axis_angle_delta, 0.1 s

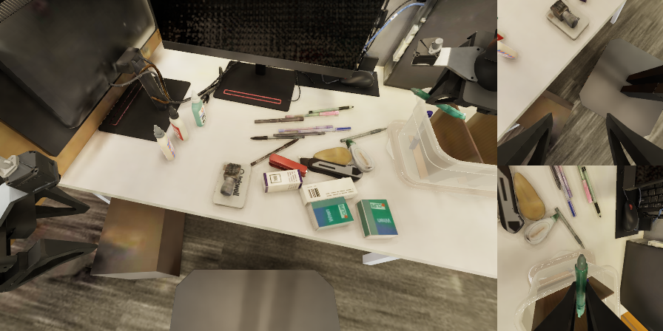R 511 -293 194, 43 1 -90, 87 -27 41, 9. L 292 243 171, 24 -43 -87, -87 -50 0, 56. Base. Camera 219 26 461, 50 0 -87, 0 -100 0

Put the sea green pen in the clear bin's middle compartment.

right position: -0.4 -2.4 0.4; rotation: 0.96 -0.08 0.27 3.7; gripper: 0.0
left position: 0.0 0.0 0.0; gripper: 5.7
base: 0.0 0.0 0.0
